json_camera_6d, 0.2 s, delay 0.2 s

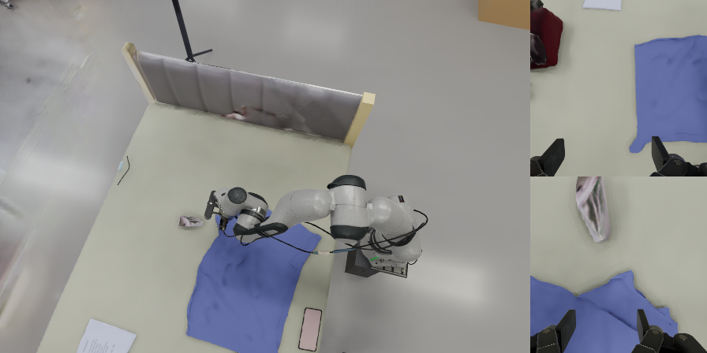R -192 195 1586, -26 35 90, 21 -89 41, 67. L 21 686 1056, -45 25 86, 26 -88 39, 89. Camera 1626, 0 -39 -92
{"right": {"position": [-0.192, 0.195, 1.586], "rotation": [-0.942, -0.296, -0.159, 0.210, -0.887, 0.411], "gripper": 0.067}, "left": {"position": [0.021, 0.686, 1.056], "rotation": [-0.855, -0.402, -0.327, 0.263, -0.880, 0.395], "gripper": 0.089}}

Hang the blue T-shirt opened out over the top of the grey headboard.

{"right": {"position": [-0.129, 0.183, 1.585], "rotation": [-0.955, -0.283, -0.087, 0.228, -0.892, 0.391], "gripper": 0.068}, "left": {"position": [0.021, 0.686, 1.056], "rotation": [-0.855, -0.402, -0.327, 0.263, -0.880, 0.395], "gripper": 0.089}}
